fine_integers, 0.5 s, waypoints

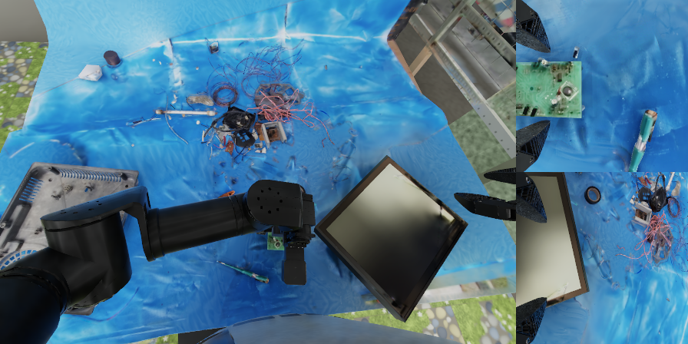R 270 -451 291, 53 19 -83, 39 -92 4, 92. L 238 -92 3, 0 0 -100, 14 99 0, 86. Camera 148 42 679, 40 -12 -91, -9 -99 9
26979,-45060,29087,-28696,-6052,-8945,9240,23762,-9195,345,-2220,-31324,-1,8622

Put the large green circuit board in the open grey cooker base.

26979,-45060,29087,-28696,-6052,-8945,9240,23895,-9189,1113,-2222,-31337,58,2322
